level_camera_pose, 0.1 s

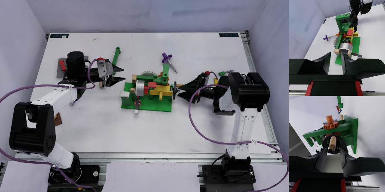R 147 872 507, -93 7 35, -2 97 -23, 43. L -109 762 527, 95 17 26, 20 32 -93, 35. Camera 955, -2 88 48, 100 2 0
R537718377407507535498597477043 L473691382595517526520532407035

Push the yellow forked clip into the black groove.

R540716376407507536498597478044
